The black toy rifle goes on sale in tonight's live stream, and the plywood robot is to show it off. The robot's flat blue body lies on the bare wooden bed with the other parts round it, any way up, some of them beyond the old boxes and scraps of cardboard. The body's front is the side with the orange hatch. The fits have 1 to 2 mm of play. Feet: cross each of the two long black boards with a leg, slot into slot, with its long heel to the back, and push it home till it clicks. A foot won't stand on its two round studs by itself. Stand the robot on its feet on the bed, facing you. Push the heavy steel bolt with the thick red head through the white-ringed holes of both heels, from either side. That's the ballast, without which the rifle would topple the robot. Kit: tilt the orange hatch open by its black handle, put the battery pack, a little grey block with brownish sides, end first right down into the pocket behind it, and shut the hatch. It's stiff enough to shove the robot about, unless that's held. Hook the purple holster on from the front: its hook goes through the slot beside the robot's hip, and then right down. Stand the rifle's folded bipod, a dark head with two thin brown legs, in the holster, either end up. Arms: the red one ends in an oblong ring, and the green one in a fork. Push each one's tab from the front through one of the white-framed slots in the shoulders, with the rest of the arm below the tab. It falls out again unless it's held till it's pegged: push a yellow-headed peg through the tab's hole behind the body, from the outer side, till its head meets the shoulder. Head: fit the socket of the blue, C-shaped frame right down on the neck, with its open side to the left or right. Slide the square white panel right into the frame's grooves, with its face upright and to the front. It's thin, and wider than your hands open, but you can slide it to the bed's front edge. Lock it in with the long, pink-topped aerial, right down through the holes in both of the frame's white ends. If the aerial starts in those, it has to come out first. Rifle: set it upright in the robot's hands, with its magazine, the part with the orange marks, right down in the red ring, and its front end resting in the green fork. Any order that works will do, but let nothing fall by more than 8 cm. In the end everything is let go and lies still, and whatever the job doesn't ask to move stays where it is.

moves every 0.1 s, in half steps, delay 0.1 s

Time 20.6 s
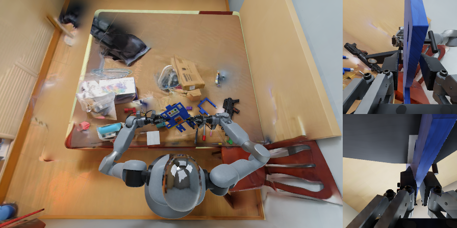C571 R530770331400495500503444417008e638731257 L502767332599490509502444417029e397765240

L507496499
hold
hold
L500498500502500501471
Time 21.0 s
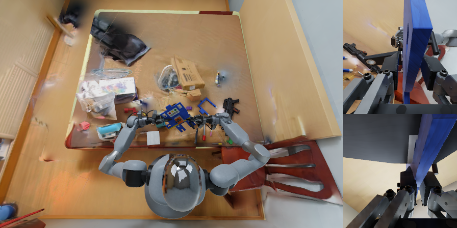C571 R530770331400495500503444417008e638731257 L503767332599490508502444417029e397765241

L500498500502500501471
L500498500500500500482
L500498500500500500493
L500498500500500500493
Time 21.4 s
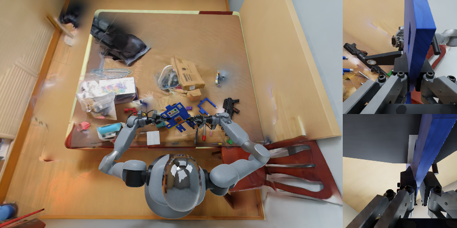C571 R530770331400495500503444417008e638731257 L503767332599491509502444417008e397765241

L501498498500500500493
L501498498
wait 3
R500500500500500500527
R500500500500500500527
R501502498500500500521
R500504496498500499506 L500494500
R500504496 L500496500
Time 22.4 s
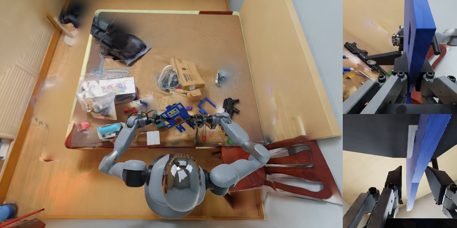C571 R530769332400494501502444417033e638731257 L503767332599492509502444417008e397765240

R501504494 L500496500
R501504494 L499496502
R501504494 L499496502
R500504496 L499496502
R517506497
R532506497
R557508499
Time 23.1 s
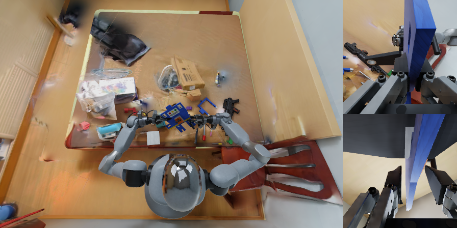C571 R532769331400494501503444417033e638731257 L503767332599491509502444417008e397765240

R571508499
R574524491496508489500
R571538483489516480500
R558552462482524468500 Le491490505
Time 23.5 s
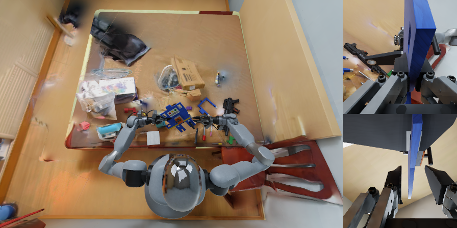C571 R545772331400499505496442419033e642726251 L503767332599491509502444417008e397765241

R544562450478530462500 Le489490506
R533562436476530461500
R528560436476530461500
R523560438476530461500
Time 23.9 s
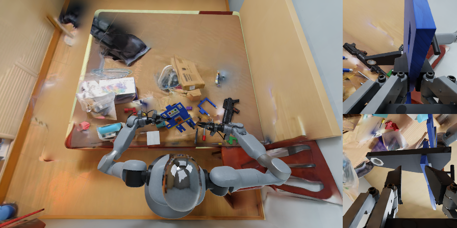C571 R557785324408529527460437433033e649711234 L503767332599491508502444417008e396764241

R519562438476530461500
R509564436476530461500 L497502501498494495493
R504564438478530462500 L494502499495490491493
R493562442478528466500 L491504496487482485493e504506451
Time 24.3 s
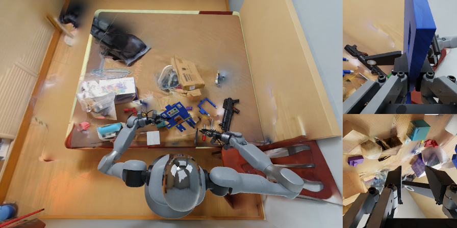C571 R564800315431560540427445458033e650699222 L503767332599489511503443418008e396764239

R489562445477526468500 L487500499485476480493
R485560450481524470500 L485504493482474477493
R479558453483522470500 L485502495482472477493
R476558454482522472500 L483502495482470477493
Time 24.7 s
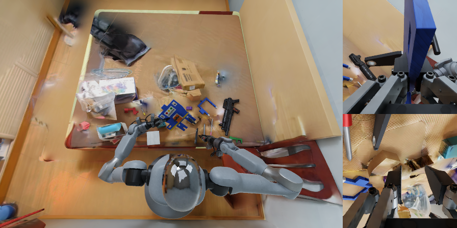C571 R565813306459581542409463483033e650701224 L500767333592477530508433426008e399766226

R477558459481522474500 L483500495480470476493
R479560460482522472500e480612544 L483502495480470476493
R478560462484522473500e466628542 L483500495481470474493
R476554465485522476500 L481500494480466471493
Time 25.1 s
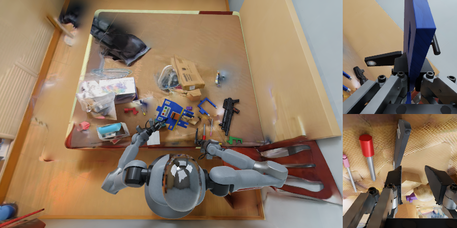C571 R563826299486592536401484504033e647719234 L496768333578468554510422439008e407768210

R483552470486520476500 L479502493476464470493e581506407
R487542479490514483500 L482500492479468473493e576502418
R491532481491510490500 L483496495484472477493
R497518492496504494500 L489496495489482484493
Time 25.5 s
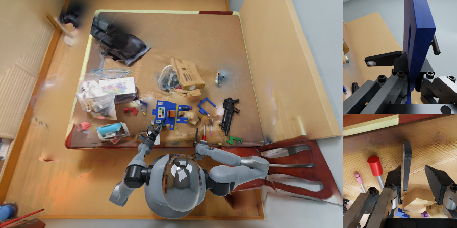C571 R561835294504596528402499518033e639738241 L491770333554465576507411454008e420769194

R497508497 L498496495493490490493
R501504498 L499496497497494497493
L503494497
L504496495
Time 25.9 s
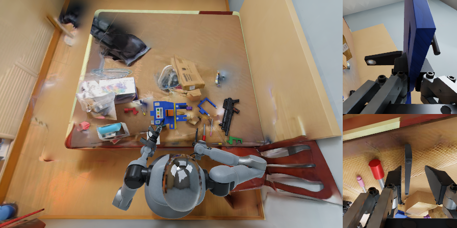C571 R560836293506596527402501519033e637741243 L489769333546466582505409459008e426769189

L504496495
L504496495
L503496497
L503496497
L503498497
L503498497
L503498497
L503498497
L503498497
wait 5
R502514505
R506528511
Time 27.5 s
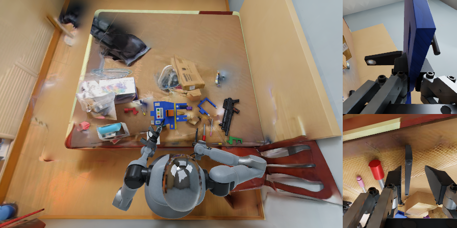C571 R560837293506596527402501519033e637741243 L490769332546466582505409459008e426769189

R511542514499502502500
R512550516
R513548515
R508544512
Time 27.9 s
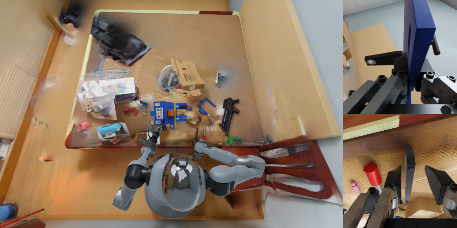C571 R561845296505596527402500519033e636743243 L490769332546466582505409459008e426769189

R507536510
R506532507
R505518504
R502506501
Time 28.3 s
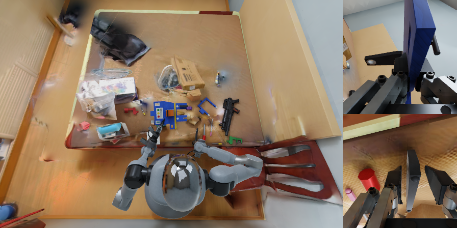C571 R562852298505596527402500519033e634745244 L490769332546466582505409459008e426769189

hold
hold
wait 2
R500500500500500500466
R500500500500500500466
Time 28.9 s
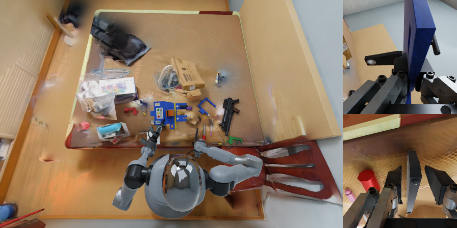C571 R562852298506596527402500519028e634745244 L490769332546466582505409459008e426769189

R500500500500500500478
R500500500500500500489
R500500500500500500489
R500500500500500500489
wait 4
R500480500
R500462500
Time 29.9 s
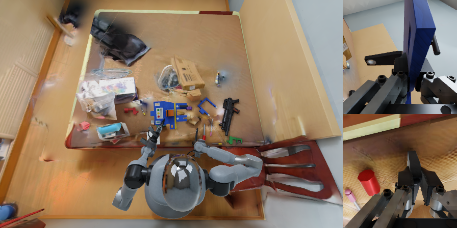C571 R562852298506596527402500519012e635745244 L490769332546466582505409459008e426769189

R495430515498506510490
R491408525494512519490
R487392549489520535490
R479390556481528546490
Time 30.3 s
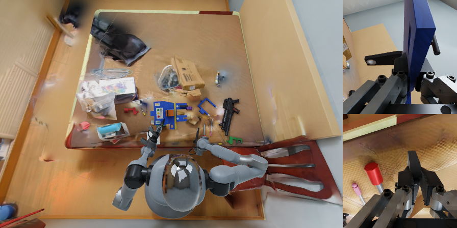C571 R561839298497598520404492526012e639738243 L490769332546466582505409459008e426769189

R490388572481534546490e525450483
R490392572482534545490e517464481
R491396568481534546490
R494398567481534546490
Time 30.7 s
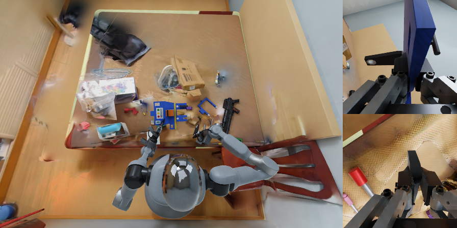C571 R555817308465593507420466550012e644728240 L490769332546466582505409459008e426769189

R499398567480534544490
R494398563480534546490
R494400563479534548490
R494402563477534547490e498510495
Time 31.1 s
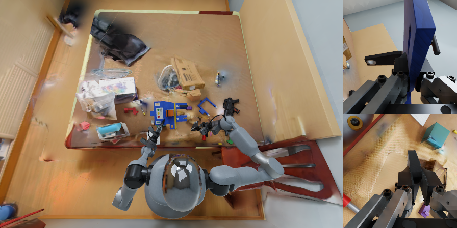C571 R551795318435576504450453573012e645724239 L490769332546466582505409459008e426769189

R495404561478534545490e496518494
R490404557478532545490
R489424545482526536490
R484438537487522529490
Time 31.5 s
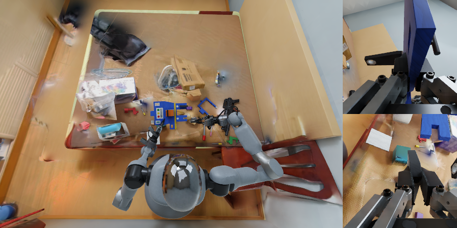C571 R548775329415552510484456588012e645725238 L490769332546466582505409459008e426769189

R475466517492512518490
R470488504498504505490
R477496498
R490498498
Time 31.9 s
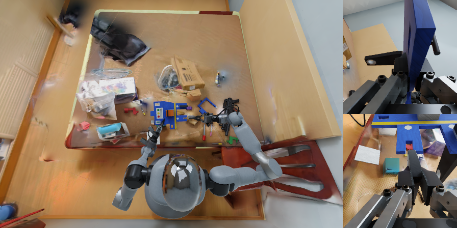C571 R543769333411543515496460591012e644727239 L490769332546466582505409459008e426769189

hold
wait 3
R497502503498500499490
R492504503497498501490
R487502501
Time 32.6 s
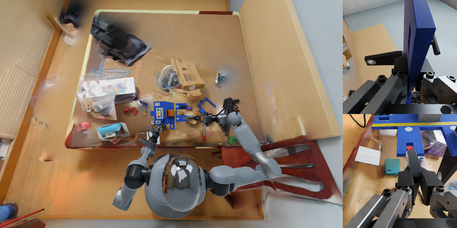C571 R542769333411543514495460592012e644727239 L490769332546466582505409459008e426769189

R485500500
R480498500
R477496497
R477496497
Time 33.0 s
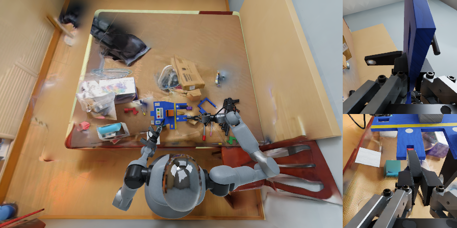C571 R539769333411543514495461592012e643729241 L490769332546466582505409459008e426769189

R479496497
R477496497
R477496497
R479496497
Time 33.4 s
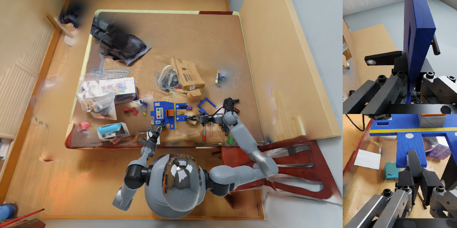C571 R535769333411543514495461592012e642730242 L490769332546466582505409459008e426769189

R481496498
R479496497
R476496496
R470496493 L504500500
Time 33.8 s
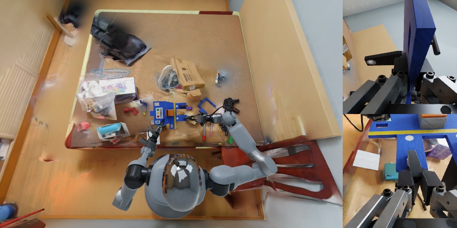C571 R533769333411544514496461592012e642731243 L489769333545466582506409459008e426769189

R467496490 L508500497
R464494488 L511498496
R500500500500500500490 L514496493
R500500500 L518496493501506498493
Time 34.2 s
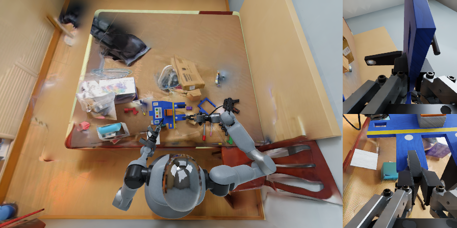C571 R531770335412545516496460592012e641732244 L487770333544466583506409459008e426769189

R496500498 L518496493501506498493
R494498499 L514496493
R494498499 L514494493
R494498499 L514494493
R500494496 L514494493
R508492492500496504490 L514494493
R513490490502496505490 L514494493
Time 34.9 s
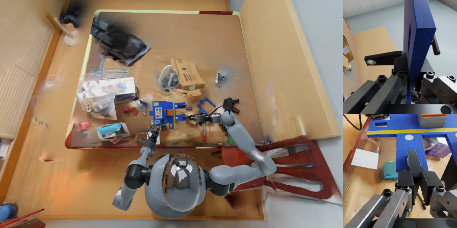C571 R532770334412544515496461592012e642732244 L488770333545466583505409459008e426769189

R514490493500496504490 L511496496
R509494495 L505500498
R504496502
R502496501
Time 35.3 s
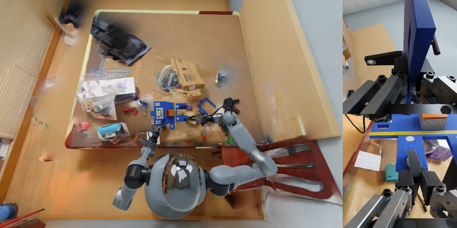C571 R534769333410542513494461592012e642731242 L490769332546465582504409459008e426769189

R502496501
R501496503
R501496503
R502496501
R501496503
R499496502
R501496503
R501496503
R499496502
R499496502
R501496503
R501496503
R499496502
R499496502
R501496503
R501496503
R499496502
R499496502
R501496503
R501496503
R499496502
R499496502
R504492500502502501490
R508490497504504502490
R505492498
R500494500
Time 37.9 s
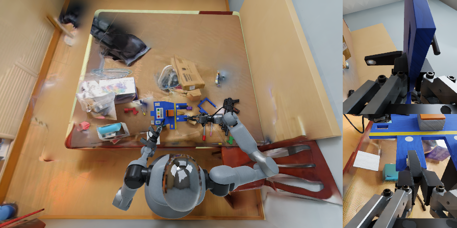C571 R535768332410542514496460591012e643730241 L490769332546465582504409459008e426769189

R494496499
R492496499
R488496497
R484496497
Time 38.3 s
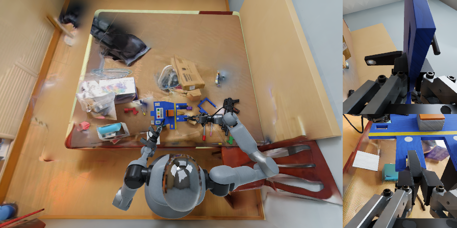C571 R534768333410542515496459591012e643730241 L490769332546465581504409459008e426769189

R479496497
R477496497
R477494497
R477494498
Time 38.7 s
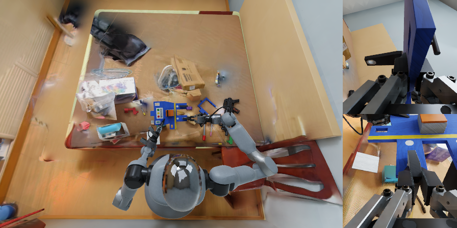C571 R531768332410542515496460591012e642731242 L490769332546465582504409459008e426769189

R477494498
R477494498
R476492496
R477492497
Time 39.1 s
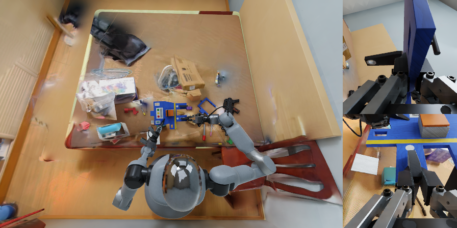C571 R527768332411542515496460591012e641733243 L489769332546465582504409459008e426769189

R486494498
R494494499
R495494498
R495494498
R495494498
R495494498
R495494498
R495494498
R490494498
R486494498
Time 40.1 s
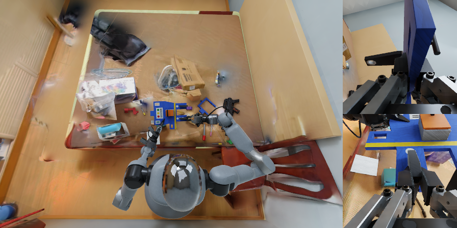C571 R525768332411542515496460591012e641734244 L489769332546465582504409459008e426769189

R486494496
R489494495 L503498499
R489494495 L505498498
R489494495 L505500498
R490494493 L505498498
R490494493 L505498498
R490494493 L505498498
R490494493 L505498498
R493494497501498503514 L503498499
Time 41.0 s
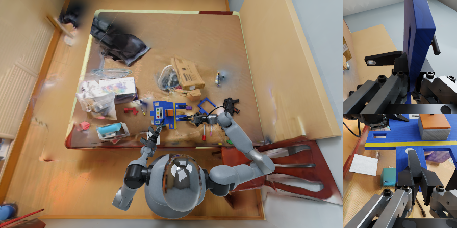C571 R525768332411543516497459591012e640734244 L489769333546465582505409459008e426769189

R495494498502498501514 L500500500
R496496498500500500511
L497498503
R519494497 L497496503
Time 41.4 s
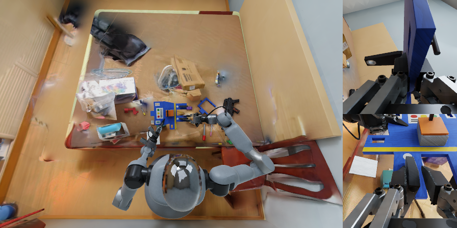C571 R524767332410542515496459591024e641734244 L490770332547466582504409459008e426769189

R537486495 L497496501
R561476490 L497496501
R572472486498502499500 L497496501
R591470464482510507500 L501500498506502505493e479498513
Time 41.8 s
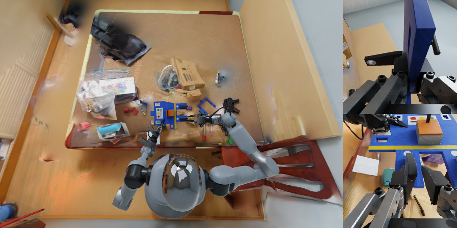C571 R532763330410541515497459591024e644727239 L490770332547466581504409459008e425769189

R599470439467518516500e534390408 L504506495510508511493e469498521
R610486424458524516500e529348406 L510522491518518523493
R607490416453526516500 L513530486523524532493
R607522416453524516500 L513538486527528538493
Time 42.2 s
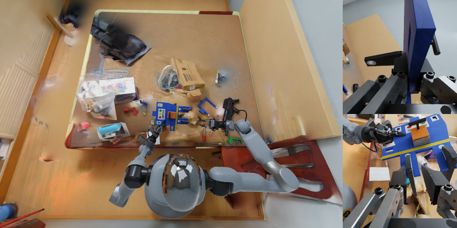C571 R552755318407533519514483598024e649704225 L493772330559464573510414449008e418769195

R606548414453522516500 L515540485530530542493
R601578420454522515500e490426509 L515542487530532542493
R597594429459522514500e495472515 L515542485529532539493
R587604433461520513500 L517540486530532540493
